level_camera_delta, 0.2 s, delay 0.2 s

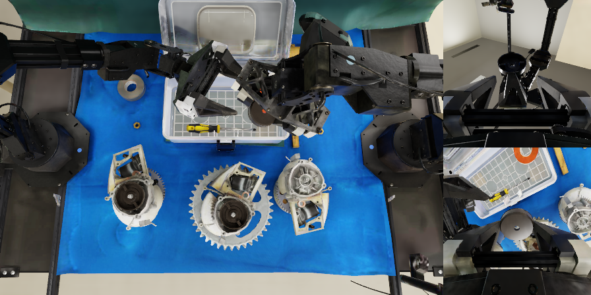R 78 508 175, -16 98 11, 84 20 -50, 52. L 30 519 211, 87 -13 -47, 47 2 88, 62. Camera 784, 0 98 21, 100 0 0

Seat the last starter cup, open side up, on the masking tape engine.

R500500500500500500459 L520492476500502496501
